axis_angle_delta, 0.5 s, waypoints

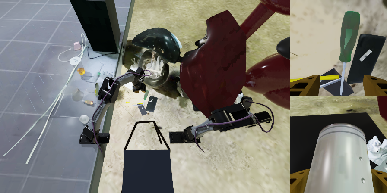R 205 -648 139, 91 -13 -39, -13 -99 1, 60. L 401 -5 -35, -6 -29 -96, -12 -95 29, 47. Camera -136 -27 896, 46 -1 -89, -2 -100 1

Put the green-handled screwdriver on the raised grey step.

right position: 0.8 2.0 -4.4; rotation: 0.40 0.66 0.63 6.1; gripper: 1.9
left position: -0.3 -1.6 -2.0; rotation: 0.36 -0.12 -0.93 4.8; gripper: 4.8
